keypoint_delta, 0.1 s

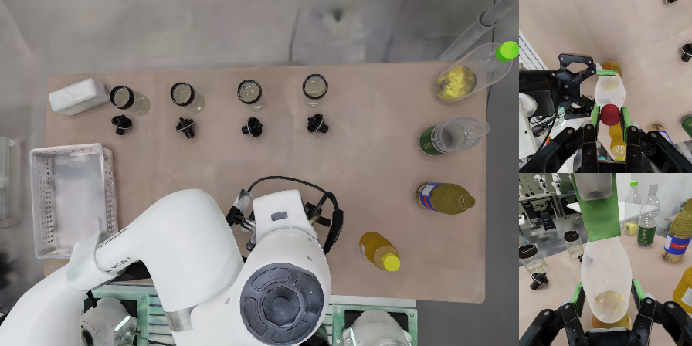R -16 710 -108, 52 23 82, 85 1 -53, 65. L -15 612 -107, 0 100 0, 48 0 88, 28. Camera 852, -14 99 1, 99 14 0

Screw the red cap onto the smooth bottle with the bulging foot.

R500500500534501479466500521 L499513500490500472510500527
